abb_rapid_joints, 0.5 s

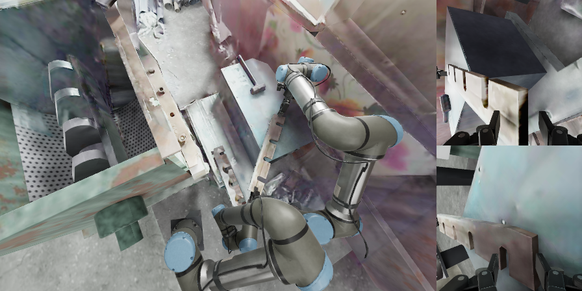R joints -91 -142 -57 -111 105 -65, 613 -357 42, -60 29 -74, 61 -43 -66, 50. L joints -158 -148 -147 74 123 64, 167 -122 -25, 72 -42 -56, -50 25 -83, 52. Camera 219 144 895, 26 -9 -96, -12 -99 6
T_ROB_R: MoveAbsJ [-91.3,-142.4,-57.2,-111.0,105.1,-65.0], vmax, fine, tool0;
T_ROB_R: g_MoveTo 50.2;
T_ROB_L: MoveAbsJ [-158.2,-147.8,-146.6,73.7,122.7,64.2], vmax, fine, tool0;
T_ROB_L: g_MoveTo 51.5;

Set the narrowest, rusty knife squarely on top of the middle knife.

T_ROB_R: MoveAbsJ [-91.3,-142.4,-57.2,-111.0,105.2,-65.1], vmax, fine, tool0;
T_ROB_R: g_MoveTo 49.8;
T_ROB_L: MoveAbsJ [-156.0,-147.1,-145.3,72.6,121.0,65.9], vmax, fine, tool0;
T_ROB_L: g_MoveTo 51.9;
